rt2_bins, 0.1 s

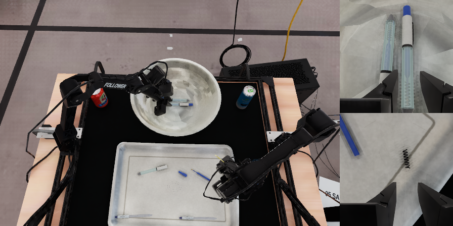R -130 -222 44, 20 10 -98, 60 -80 4, 22. L 215 20 31, -1 -65 -76, -100 -1 2, 21. Camera -307 12 1024, 43 1 -90, 2 -100 0

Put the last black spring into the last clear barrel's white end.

0 128 128 128 128 128 128 183 128 128 127 128 128 128 188
